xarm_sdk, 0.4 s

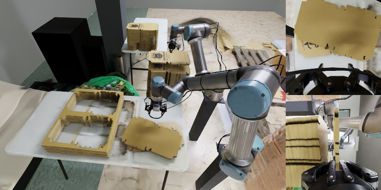R 380 -626 209, 11 99 -1, 0 1 100, 10. L 496 34 82, -1 0 -100, 100 -1 -1, 87. Camera 519 698 948, 7 -70 -71, -100 -10 0
right.set_servo_cartesian([379.5, -625.5, 209.4, 90.7, -0.2, 173.6])
right.set_gripper_position(94)
left.set_servo_cartesian([496.0, 33.8, 82.4, -179.6, 0.1, 89.3])
left.set_gripper_position(847)

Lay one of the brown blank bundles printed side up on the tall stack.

right.set_servo_cartesian([379.1, -635.3, 194.5, 89.8, 0.4, 173.7])
right.set_gripper_position(0)
left.set_servo_cartesian([497.0, 33.5, 82.6, -179.7, 0.2, 89.3])
left.set_gripper_position(850)
